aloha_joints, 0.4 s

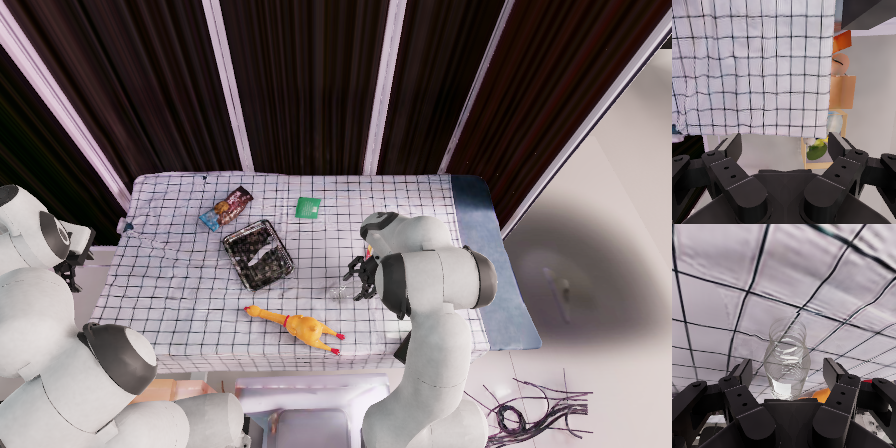R joints 2 27 -2 -127 48 123 -17, 448 -132 25, -27 61 -75, -91 -41 0, 70. L joints 12 -10 29 -127 7 118 82, 367 587 294, -1 1 -100, -100 0 1, 85. Camera -90 -43 1237, 55 -3 -84, -1 -100 3
[0.205, -0.178, 0.511, -2.225, 0.119, 2.067, 1.438, 1.00, 0.039, 0.478, -0.034, -2.223, 0.834, 2.154, -0.305, 0.83]

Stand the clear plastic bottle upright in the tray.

[0.205, -0.178, 0.511, -2.225, 0.119, 2.067, 1.438, 1.00, 0.014, 0.478, -0.016, -2.217, 0.837, 2.129, -0.308, 0.82]
